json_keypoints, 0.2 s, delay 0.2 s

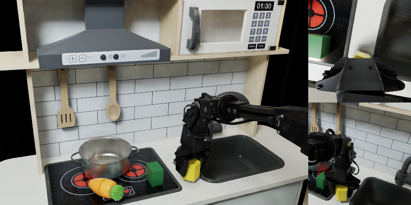R 306 -3 36, 16 1 -99, 11 -99 0, 38. Camera -184 344 425, 83 -42 -37, -44 -90 4
{"arm": {"points": [287.0, -4.4, 155.0, 302.5, 25.9, 36.3, 309.0, -31.5, 36.6]}}

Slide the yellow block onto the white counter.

{"arm": {"points": [287.9, -4.6, 140.6, 304.5, 7.7, 22.0, 306.9, -12.2, 21.9]}}
